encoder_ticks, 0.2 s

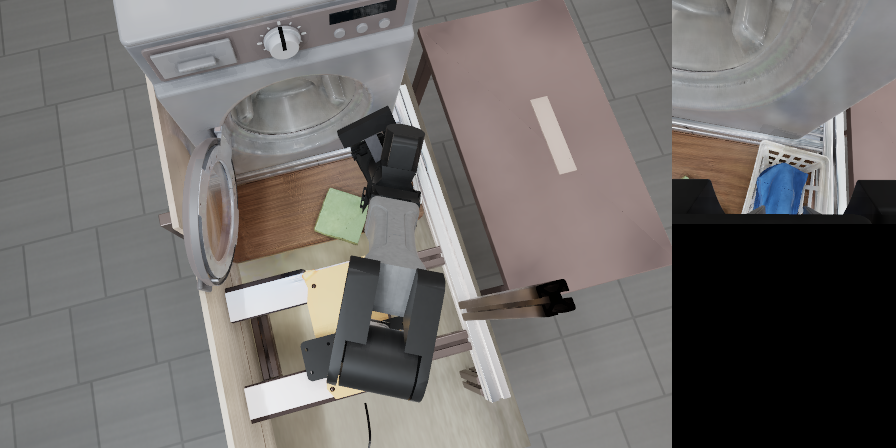R joints -26 87 35 5 -11 -34, 314 -143 127, 69 -12 -72, 11 -96 27, 32. Camera 45 29 933, 22 -6 -97, -25 -97 0
1754,3038,2444,2108,1919,1659,32

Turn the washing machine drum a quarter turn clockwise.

1888,2975,2345,2307,2061,1661,32
